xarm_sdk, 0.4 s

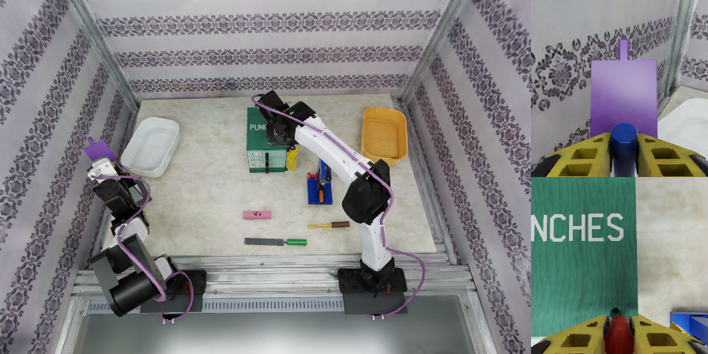R 409 -41 197, 49 0 -87, 0 -100 1, 14. L 307 500 197, 82 56 -9, 57 -82 0, 15. Camera -162 3 957, 49 1 -87, -1 -100 -2
right.set_servo_cartesian([408.9, -41.2, 197.2, 179.5, -29.3, 0.4])
right.set_gripper_position(129)
left.set_servo_cartesian([306.8, 500.0, 197.1, 179.7, -84.8, 34.7])
left.set_gripper_position(133)

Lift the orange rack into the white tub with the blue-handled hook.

right.set_servo_cartesian([407.3, -35.1, 200.2, 180.4, -29.7, 0.9])
right.set_gripper_position(0)
left.set_servo_cartesian([298.0, 493.1, 193.8, 181.8, -83.8, 32.6])
left.set_gripper_position(0)
